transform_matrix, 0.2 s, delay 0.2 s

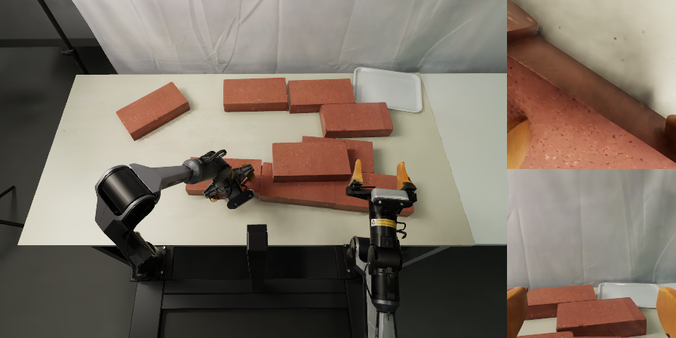R 180 -316 257, 99 -11 9, -11 -99 -3, 100. L 226 64 46, 19 -14 -97, -46 86 -21, 100. Camera -177 -5 952, 46 1 -89, -1 -100 -1
right matrix: -0.094 -0.111 0.989 0.180 -0.019 -0.993 -0.113 -0.316 0.995 -0.029 0.091 0.257; gripper: 0.100
left matrix: -0.868 -0.460 0.188 0.226 -0.487 0.862 -0.138 0.064 -0.098 -0.212 -0.972 0.046; gripper: 0.100

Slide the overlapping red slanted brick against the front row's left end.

left matrix: -0.894 -0.432 0.119 0.214 -0.442 0.894 -0.073 0.099 -0.076 -0.118 -0.990 0.029
